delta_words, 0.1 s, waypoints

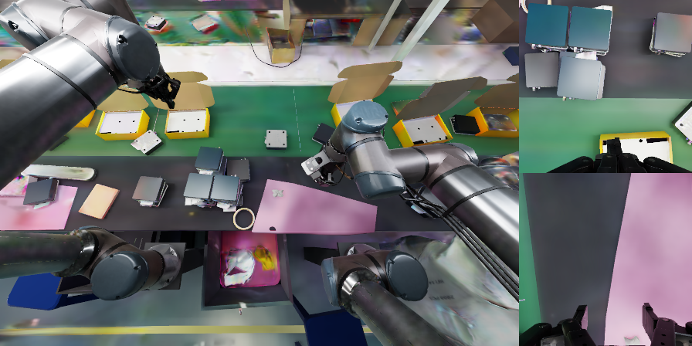R 217 588 234, 0 100 0, -10 0 -99, 60. L -296 439 425, 1 100 0, -100 1 0, 0. Camera 753, 0 93 37, 100 0 0

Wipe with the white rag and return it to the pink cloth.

R right 90 up 52 away 18 tipaway 0 open 1 L near 1 tipaway 0
